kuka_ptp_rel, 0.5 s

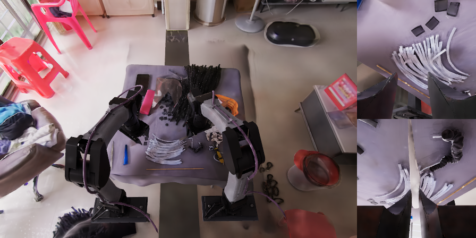R joints 20 106 79 -62 -4 86, 302 -72 77, -1 7 -100, -91 -41 -2, 9. L joints -11 97 72 -64 -1 -64, 278 147 92, 3 1 -100, 80 -60 1, 41. Camera -86 -23 886, 51 1 -86, -1 -100 -1

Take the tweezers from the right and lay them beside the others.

R: PTP_REL {A1 2.57, A2 3.85, A3 5.06, A4 -0.26, A5 -0.40, A6 19.24}
R: GRIP(0.0)
L: PTP_REL {A1 -7.90, A2 8.36, A3 11.66, A4 -4.38, A5 2.22, A6 -26.85}
L: GRIP(42.0)
